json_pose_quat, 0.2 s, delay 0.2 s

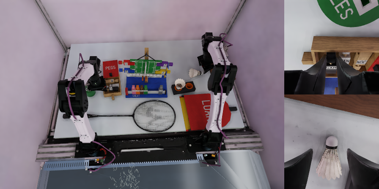R 478 -377 61, 6 -35 -94, -98 -19 0, 62. L 360 264 47, 2 6 -100, 99 14 3, 16. Camera -184 38 978, 47 -1 -88, -4 -100 -2
{"right": {"position": [0.478, -0.377, 0.061], "rotation": [0.114, 0.759, -0.626, 0.137], "gripper": 0.062}, "left": {"position": [0.360, 0.264, 0.047], "rotation": [0.011, -0.655, -0.755, -0.029], "gripper": 0.016}}

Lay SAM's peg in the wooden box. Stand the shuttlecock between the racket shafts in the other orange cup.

{"right": {"position": [0.476, -0.378, 0.080], "rotation": [0.119, 0.878, -0.448, 0.120]}, "left": {"position": [0.358, 0.258, 0.036], "rotation": [0.010, -0.665, -0.746, -0.019], "gripper": 0.000}}
